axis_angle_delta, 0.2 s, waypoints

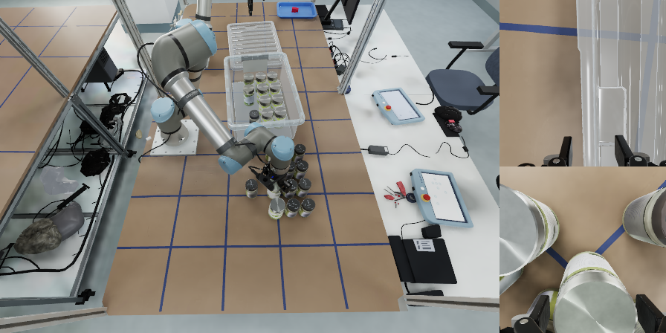R 533 -719 93, 0 0 -100, -69 72 0, 80. L 432 801 97, 0 -1 -100, 9 -100 1, 44. Camera 427 -1133 997, -1 50 -87, 100 -1 -2

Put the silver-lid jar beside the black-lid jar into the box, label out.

right position: -0.1 0.0 -0.4; rotation: 0.04 0.03 -1.00 0.4; gripper: 4.0
left position: 0.0 0.0 0.0; gripper: 4.4
